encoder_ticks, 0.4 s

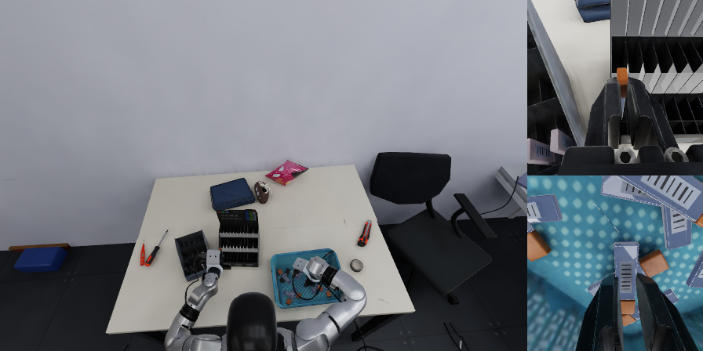R joints -69 -70 63 -13 50 80 32, 232 -222 30, -1 0 -100, 79 -61 0, 15. L joints -26 47 -16 -21 -60 33 34, 369 155 94, 93 -9 -37, -10 -100 0, 5. Camera -92 -32 1077, 67 -2 -75, -7 -100 -3
1260,1251,2763,1899,2619,2953,2411,15,1752,2583,1864,1808,1360,2428,2433,5

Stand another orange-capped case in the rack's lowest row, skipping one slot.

1260,1251,2763,1899,2619,2953,2411,0,1767,2570,1845,1828,1399,2393,2415,20
